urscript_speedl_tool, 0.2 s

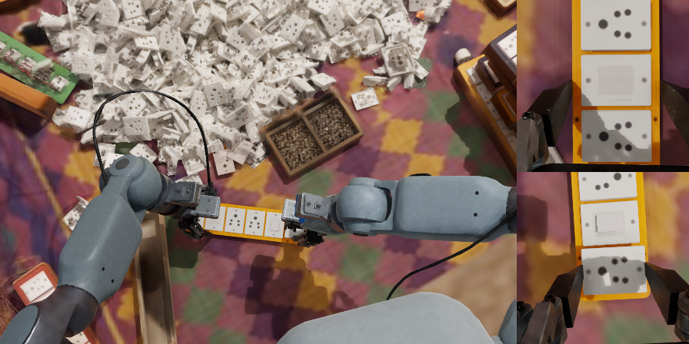R 79 1404 229, -34 94 5, 13 0 99, 53. L -99 1426 250, 42 91 -5, -12 0 -99, 69. Camera 1441, 0 97 24, 100 0 0

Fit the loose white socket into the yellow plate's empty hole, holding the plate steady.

speedl(in_tool([-0.004, 0.005, 0.010, 0.00, 0.00, 0.00]), a=5) # right
rq_move(149) # right
speedl(in_tool([0.000, 0.000, 0.000, 0.00, 0.00, 0.00]), a=5) # left
rq_move(110) # left
